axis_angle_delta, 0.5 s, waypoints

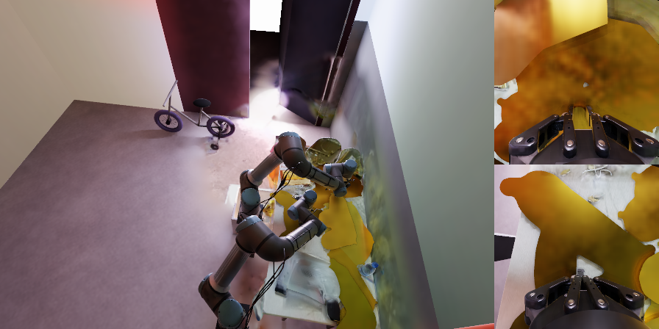R 327 318 14, -4 -2 -100, 97 22 -4, 0. L 579 580 14, 0 0 -100, 98 20 0, 31. Camera 102 -463 1626, -9 58 -81, 99 16 0

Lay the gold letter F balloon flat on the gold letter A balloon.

right position: -2.5 -3.4 0.3; rotation: 0.76 -0.64 0.11 0.2
left position: 0.0 0.0 0.0; rotation: -0.22 0.98 0.00 0.1; gripper: 0.1
